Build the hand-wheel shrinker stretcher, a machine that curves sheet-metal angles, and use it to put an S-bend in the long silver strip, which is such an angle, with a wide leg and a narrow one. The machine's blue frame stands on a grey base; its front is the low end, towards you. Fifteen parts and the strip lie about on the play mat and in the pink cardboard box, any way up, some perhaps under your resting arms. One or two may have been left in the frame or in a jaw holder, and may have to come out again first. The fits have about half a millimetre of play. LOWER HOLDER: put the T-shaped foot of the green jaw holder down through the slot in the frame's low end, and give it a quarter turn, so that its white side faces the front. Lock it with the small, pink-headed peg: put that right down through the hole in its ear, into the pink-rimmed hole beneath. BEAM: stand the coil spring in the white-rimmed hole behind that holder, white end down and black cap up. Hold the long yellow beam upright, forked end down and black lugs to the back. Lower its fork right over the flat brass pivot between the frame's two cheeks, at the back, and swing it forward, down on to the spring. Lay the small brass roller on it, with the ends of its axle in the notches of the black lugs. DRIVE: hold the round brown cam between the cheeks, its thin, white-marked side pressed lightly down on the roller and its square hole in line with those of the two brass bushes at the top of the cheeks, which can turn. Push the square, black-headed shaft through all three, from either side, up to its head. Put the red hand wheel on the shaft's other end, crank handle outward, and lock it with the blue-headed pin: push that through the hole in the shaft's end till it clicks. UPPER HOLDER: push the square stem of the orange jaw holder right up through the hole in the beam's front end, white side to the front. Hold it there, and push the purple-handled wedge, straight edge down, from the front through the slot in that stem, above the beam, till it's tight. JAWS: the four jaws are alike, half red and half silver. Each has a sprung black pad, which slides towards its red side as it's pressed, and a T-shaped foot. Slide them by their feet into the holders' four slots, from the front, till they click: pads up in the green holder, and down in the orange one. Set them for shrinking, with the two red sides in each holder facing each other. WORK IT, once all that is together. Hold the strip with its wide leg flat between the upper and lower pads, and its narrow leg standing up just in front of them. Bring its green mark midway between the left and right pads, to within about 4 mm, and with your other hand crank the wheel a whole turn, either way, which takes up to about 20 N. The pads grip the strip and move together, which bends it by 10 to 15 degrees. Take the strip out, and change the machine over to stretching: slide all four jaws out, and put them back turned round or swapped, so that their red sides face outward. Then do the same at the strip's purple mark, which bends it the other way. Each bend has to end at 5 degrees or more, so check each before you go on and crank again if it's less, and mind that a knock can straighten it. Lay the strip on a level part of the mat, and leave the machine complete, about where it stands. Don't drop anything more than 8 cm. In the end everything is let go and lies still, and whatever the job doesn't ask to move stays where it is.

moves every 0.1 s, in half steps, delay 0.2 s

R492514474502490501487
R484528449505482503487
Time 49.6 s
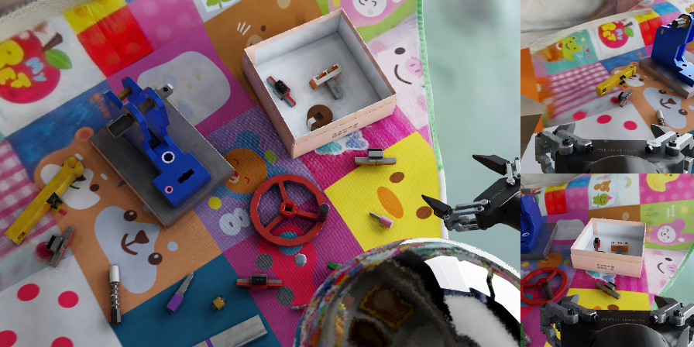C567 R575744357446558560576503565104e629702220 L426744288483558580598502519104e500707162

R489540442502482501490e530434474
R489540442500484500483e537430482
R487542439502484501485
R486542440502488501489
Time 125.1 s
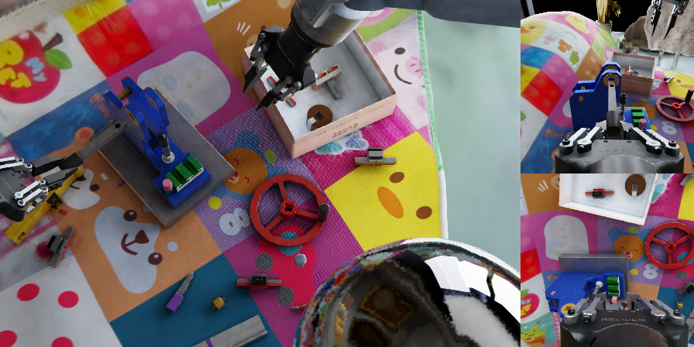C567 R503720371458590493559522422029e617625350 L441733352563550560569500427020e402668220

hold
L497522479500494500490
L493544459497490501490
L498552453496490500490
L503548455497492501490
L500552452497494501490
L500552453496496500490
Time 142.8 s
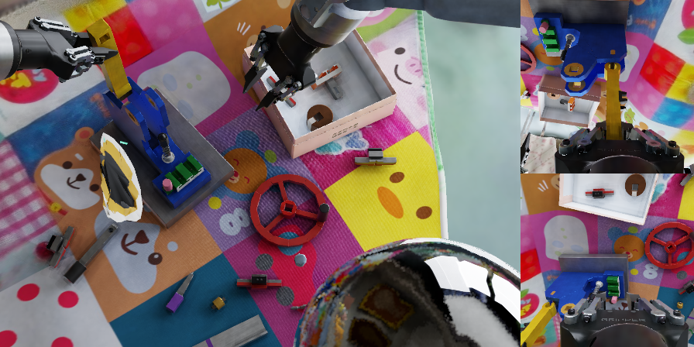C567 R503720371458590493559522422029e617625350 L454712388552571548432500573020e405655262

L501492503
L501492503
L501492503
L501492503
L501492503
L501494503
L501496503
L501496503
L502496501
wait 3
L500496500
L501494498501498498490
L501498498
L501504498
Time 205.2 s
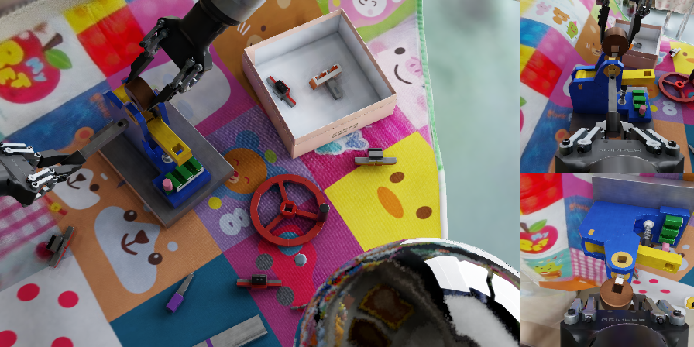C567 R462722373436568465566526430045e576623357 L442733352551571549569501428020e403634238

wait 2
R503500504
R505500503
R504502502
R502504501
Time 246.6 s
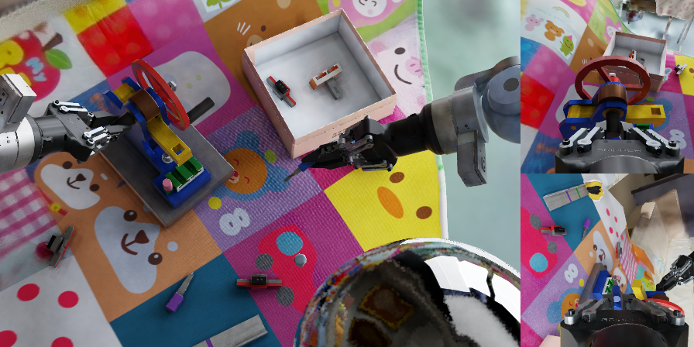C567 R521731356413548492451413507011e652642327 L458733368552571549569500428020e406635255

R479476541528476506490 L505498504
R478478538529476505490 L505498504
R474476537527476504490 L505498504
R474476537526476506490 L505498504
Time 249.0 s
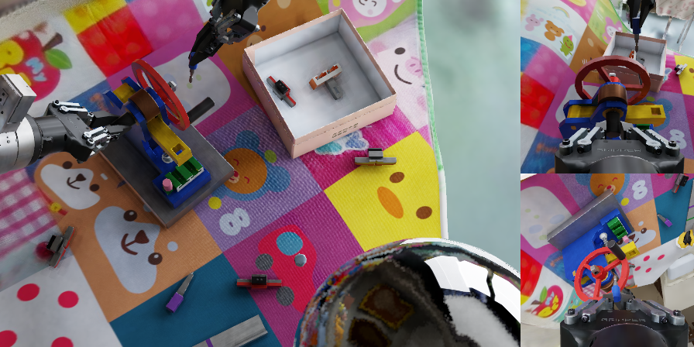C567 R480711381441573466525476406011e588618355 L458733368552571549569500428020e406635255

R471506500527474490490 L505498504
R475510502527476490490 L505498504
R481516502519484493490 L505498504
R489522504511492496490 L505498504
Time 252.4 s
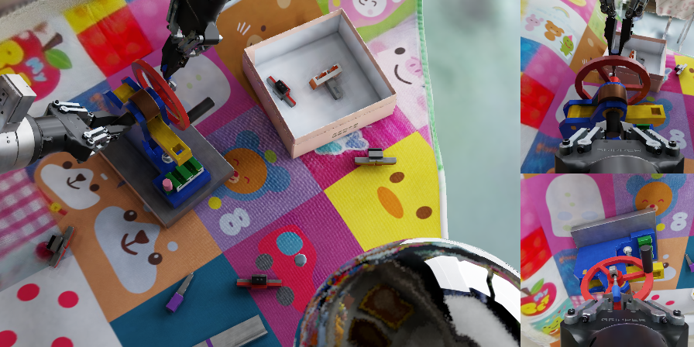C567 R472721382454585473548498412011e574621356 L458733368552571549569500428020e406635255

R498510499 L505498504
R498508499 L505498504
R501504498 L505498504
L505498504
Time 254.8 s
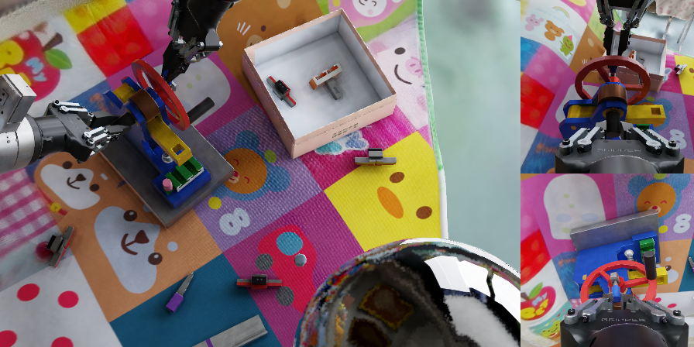C567 R472725382454584473548498412012e574623357 L458733368552571549569500428020e406635255

R501504503 L505498504
R501504503 L505498504
R501504503 L505498504
R501504503 L505498504
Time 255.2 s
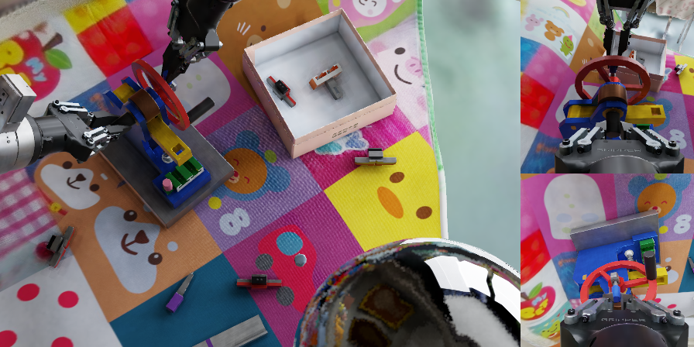C567 R472725382454584473548498412012e574624357 L458733368551571549569500428020e406635255

R501504503 L505496504
R501504503 L505496504
R502504501 L505498504
L505498504
L505496504
L505496504
R500508500 L505498504
R499510497 L505498504
R501510498 L505496504
R501510498 L505496504
R501510498 L505498504
R501510498 L505498504
R501508498 L505496504
R501506498 L505496504
R501506498 L505498504
R501506498 L505498504
R501504498 L505496504
R501504498 L505496504
R501504498 L505498504
R501504498 L505498504
R501504498 L505496504
L505496504
L505498504
R500500500 L502498501
L498500499
R500500500500500500518 L500500500502500501518
R500500500500500500518 L500500500502500501518
R500498500500500500515 L500500500502500501515
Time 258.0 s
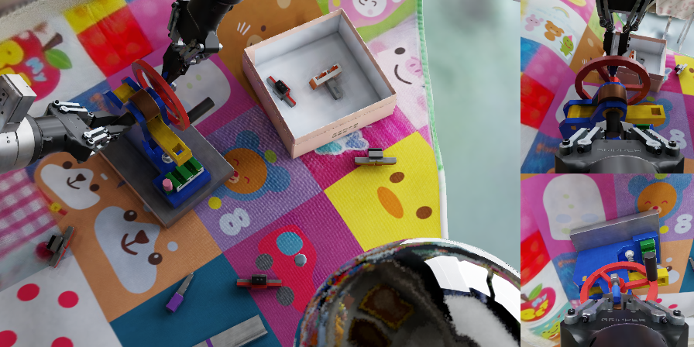C567 R472726382454584473548498412013e574624358 L458733368551570549569500428021e406635255

R496488505 L496500498500500500505
R499480506 L493494492
R502472510 L488488488
R515448516 L473468477
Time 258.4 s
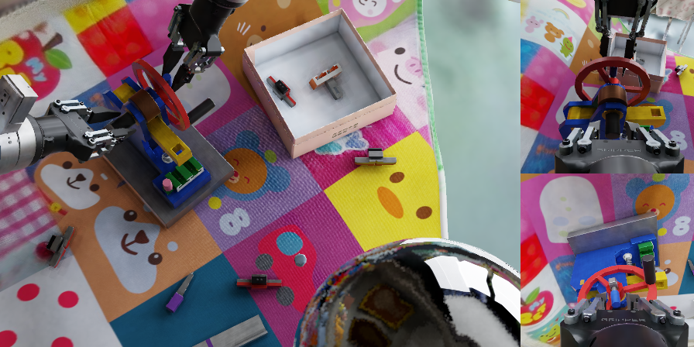C567 R472728382455585472548497412028e575624357 L459733368552570549569500427036e405634253

R527432523 L463456465
R531456528503516504508 L471470478
R533492524503530504508 L488492492e495506482
R540516510500534500514 L498504495
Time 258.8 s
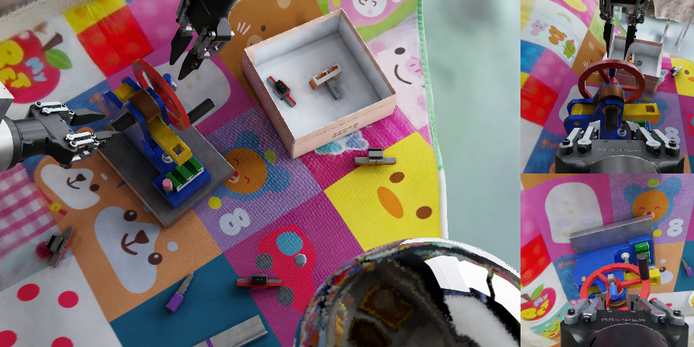C567 R477720386453585476544498410030e580621356 L453725364552570550569500428036e404633248

R539516507500534500510 L499502497
R541516510499536502514 L497502496
R549520514499536502509 L497504496
R553522514499534502514 L497504496
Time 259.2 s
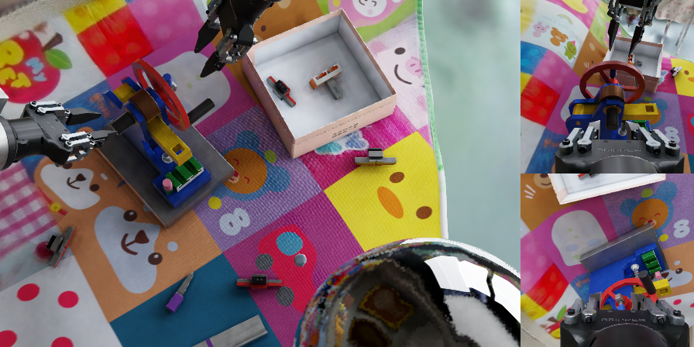C567 R486725389449585489518498402045e593620355 L454726364552570549569500428036e404633246

R554522516501534503510 L497504496
R533512511501522503506 L497504496
R532512508499520502510 L497504496
R540516519499528502509 L497502496
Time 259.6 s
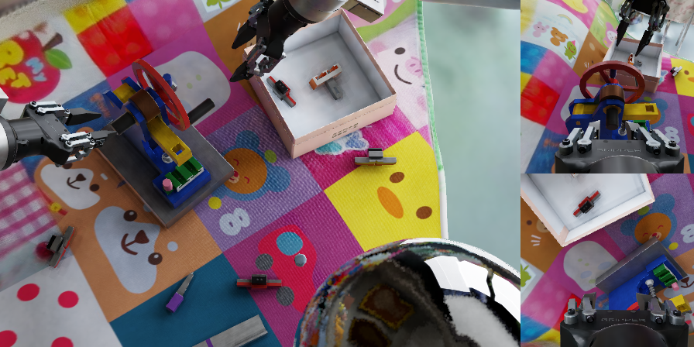C567 R496731393448585500497499400058e604621354 L454726364552570549569500428036e404633246

R539516516500522500506
R535516514502522501509
R544520520501528503508
R542520515499522502506
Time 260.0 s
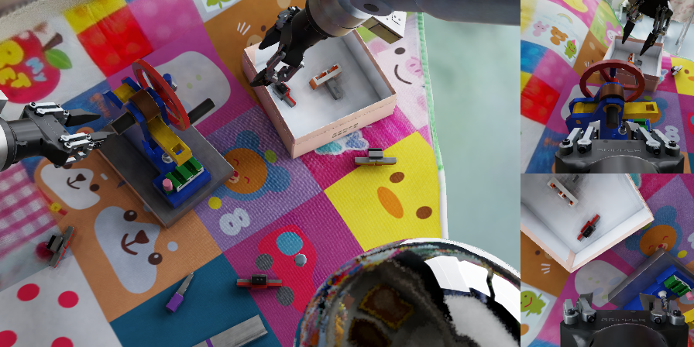C567 R504736396449586509481499402068e610624353 L453726363552570549569500428036e404633246

R539522516499524502500
R542522524501530503500
R536518517501522503500
R534518516501524503500
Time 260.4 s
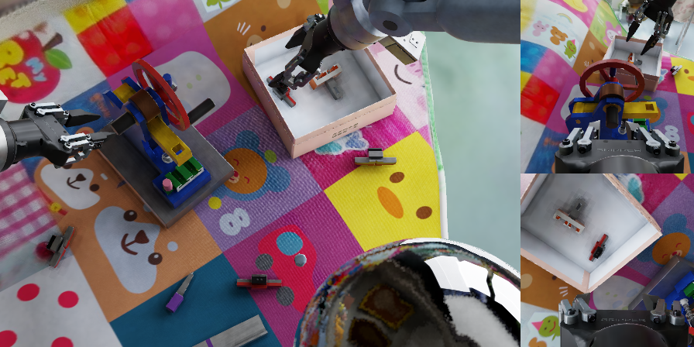C567 R516743400453586520460500408074e618627351 L453726363552570549569500428036e404633246

R544522525501532503500
R533518515499522502500
R530518516501522503500
R533518524503530504500
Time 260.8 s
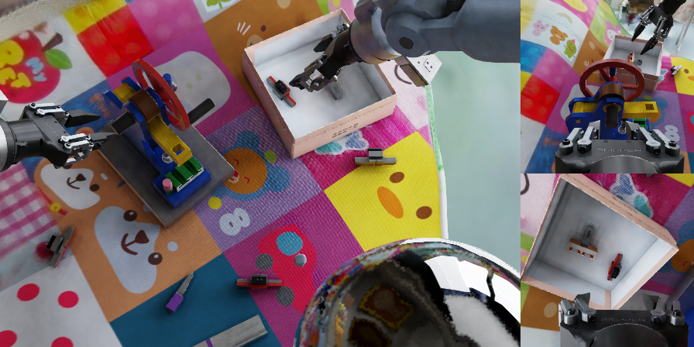C567 R524750402457586528445500416074e623631350 L453726363551570549569500428036e404633246

R526514514499522502500
R518510513499520502500
R519508522502524501500
R518512517502524501500
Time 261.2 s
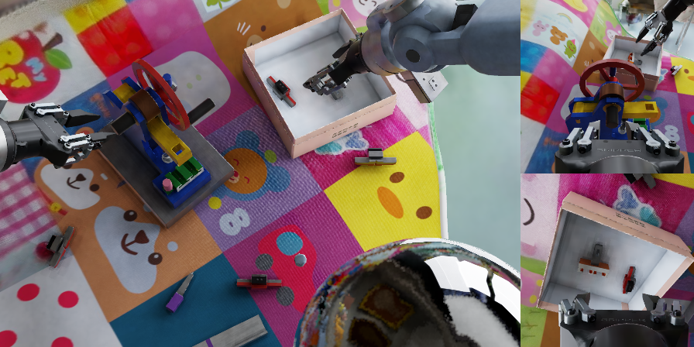C567 R531754406462586535432500427074e624634350 L453726363551570549569500428036e404633246

R506500511501514503500
R501500512501510503500
R503500517503512504500
R504504515503510504500
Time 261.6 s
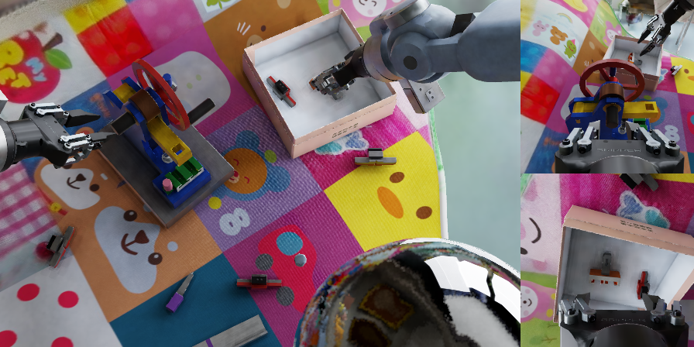C567 R534757407467586539424501435074e624636350 L453726363551570549569500428036e404633246

R502500514501508503500
R501498516501510503500
R501496521504510502500
R501498516504508502500
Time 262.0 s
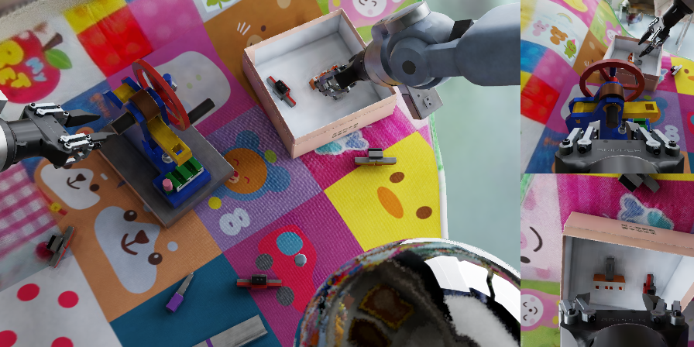C567 R536760408470586541420500440074e624637351 L453726363551570549569500428036e404633246

R500496515501508503500
R496492514
R493488515
R494490513
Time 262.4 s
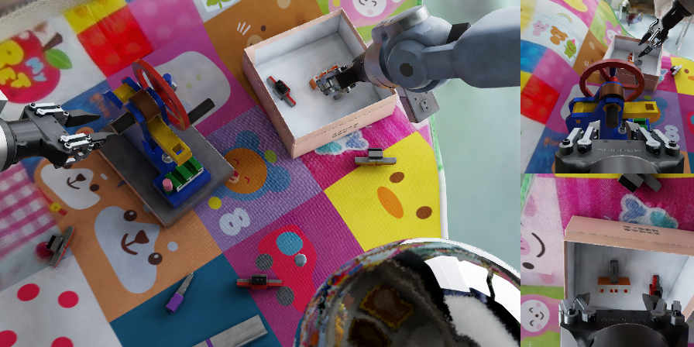C567 R537761409472586542418500443074e623638351 L453726363551570549569500428036e404633246

R494490513
R496492509
R497492507
R497492507
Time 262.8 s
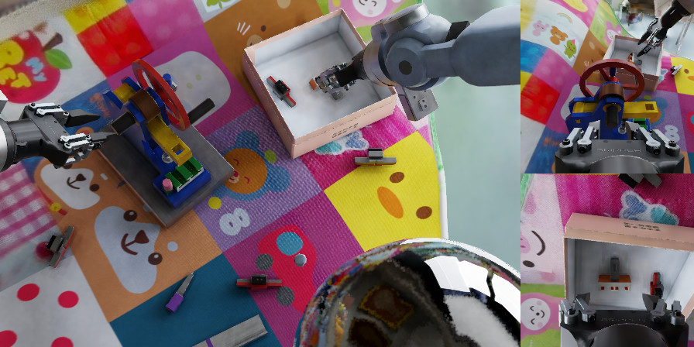C567 R537760410471586543417500444074e623638351 L453726363551570549569500428036e404633246

R497494505
R497494505
R497494505
R497494505
R500496504
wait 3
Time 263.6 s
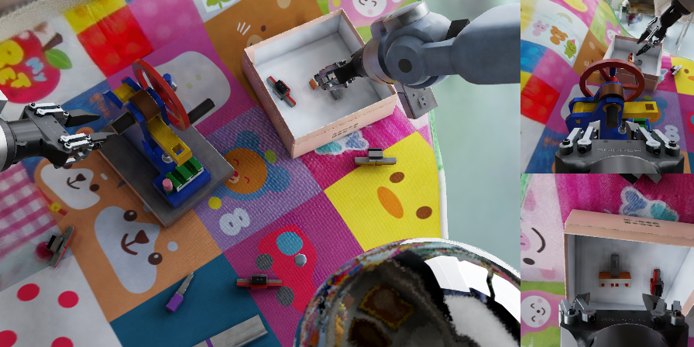C567 R536760410471585543417500444074e623638351 L453726363551570549569500428036e404633246

R499516502502498501500
R498534504
R500532500
R499526502
R495524506
R494526504
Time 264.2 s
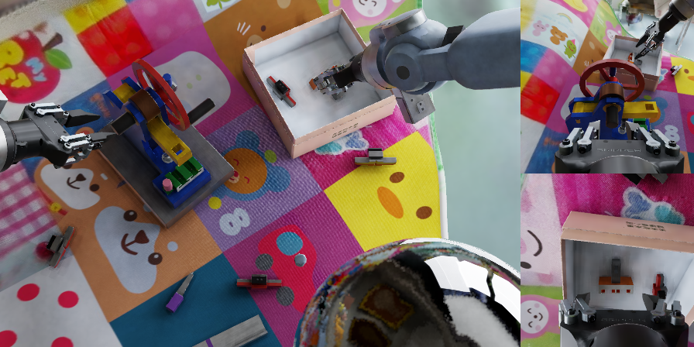C567 R536764411470585544417500444074e621640353 L453726363551570549569500428036e404633246

R496516505500498500500
R496512505
R495512506
R494514504
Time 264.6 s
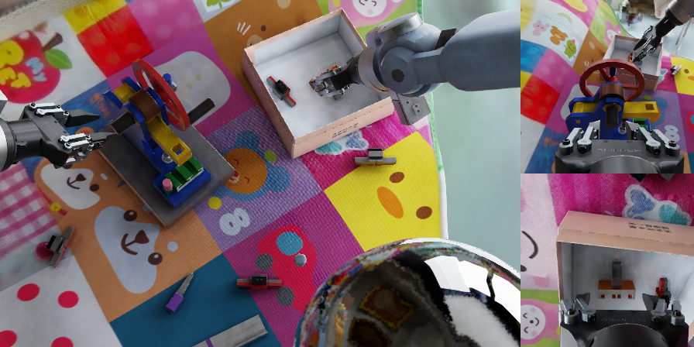C567 R535768412470585544418500443074e619641354 L453726363551570549569500428036e404633246

R494510504
R495510502
R494510504
R496510500
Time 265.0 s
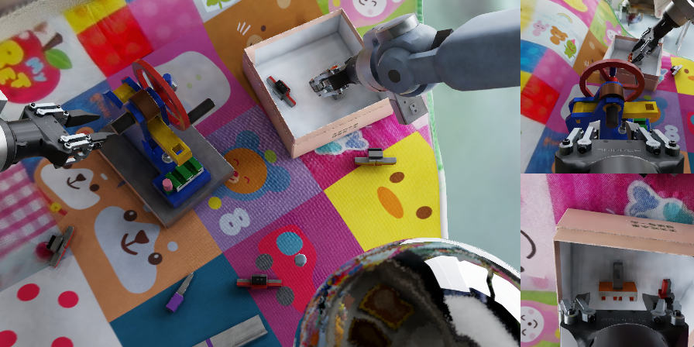C567 R535770414470585544418501443074e617642355 L453726363551570549569500428036e404633246

R496506500
R496502498
hold
R498502499500498500460
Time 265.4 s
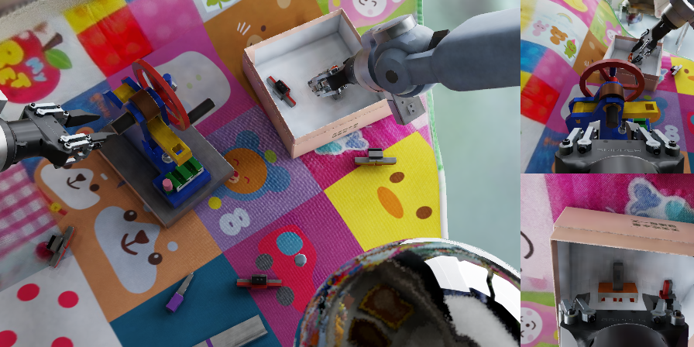C567 R534771414470585544418501443074e616643356 L453726363551570549569500428036e404633246

R498502499500498500460
R498502499500500500460
R499502497500500500460
R499502497500500500460
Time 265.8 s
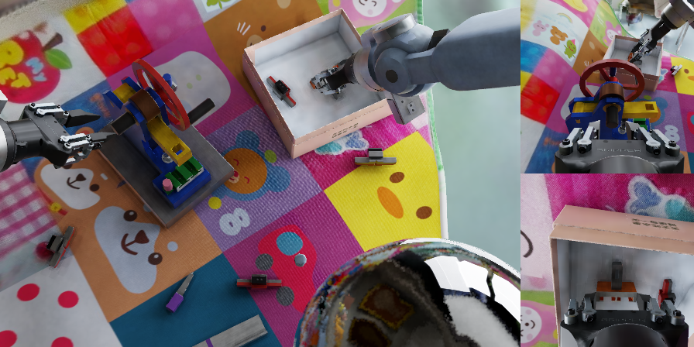C567 R534771414470585544418500443055e616643356 L453726363551570549569500428036e404633246

R499502497500500500460
hold
R500502496
R500502496
R500502496
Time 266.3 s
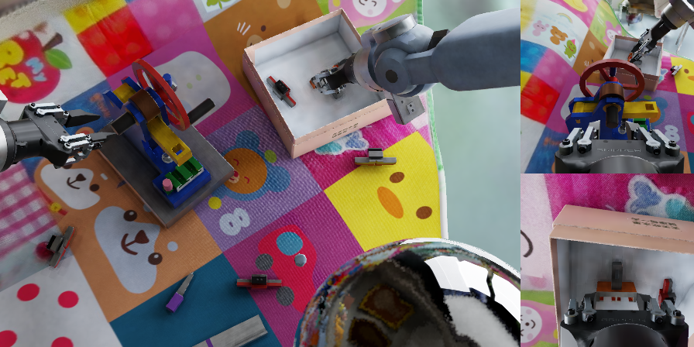C567 R534771414470585544418501443055e616643356 L453726363551570549569500428036e404633246

R499502497
R499502497
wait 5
R501496498
R501492498
R501478498
R501462503
R501440507
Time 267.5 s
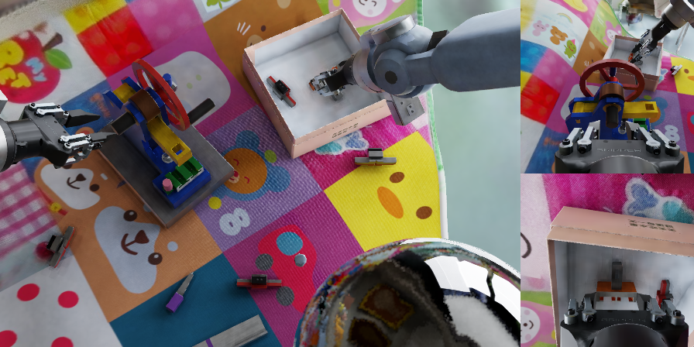C567 R534770413470585543418500442055e617642355 L453726363551570549569500428036e404633246

R500426504
R499410506
R497402505
R500404500496506505490
